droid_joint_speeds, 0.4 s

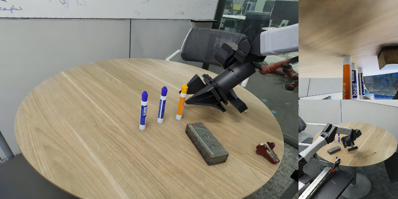R joints -10 161 135 -51 -45 110, 587 45 86, 29 66 -69, -91 41 2, 56. Camera 268 403 334, 71 -50 -51, -53 -84 8

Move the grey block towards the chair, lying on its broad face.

[-0.03, -0.14, -0.02, -0.08, 0.01, -0.11, 0.25]
